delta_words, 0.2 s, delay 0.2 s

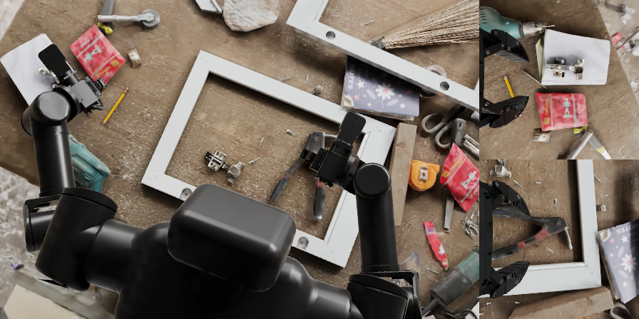R 220 1439 227, 5 99 13, 89 1 -46, 90. L -410 1441 416, -19 95 23, 79 1 61, 70. Camera 1525, 0 99 17, 100 0 0

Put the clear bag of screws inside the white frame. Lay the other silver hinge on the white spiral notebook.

R right 69 up 3 near 105 tipnear 2 cw 22 tipleft 2 close 35 L right 116 up 2 near 54 tipaway 1 ccw 7 open 4
